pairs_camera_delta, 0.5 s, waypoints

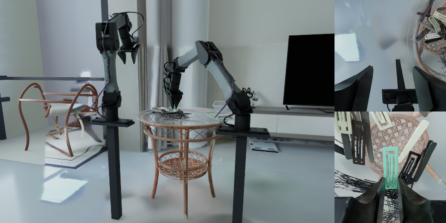R 41 -34 1346, -15 86 49, 90 -9 43, 18. L -229 -304 1353, 17 74 65, 94 7 -32, 59. Camera 252, 0 -98 -18

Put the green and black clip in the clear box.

R: position x=-14 y=-41 z=+15 rotation rx=+7.2 ry=-1.4 rz=+4.6 grip=-13 | L: position x=+0 y=+0 z=+0 rotation rx=+0.0 ry=-0.2 rz=+0.1 grip=+1
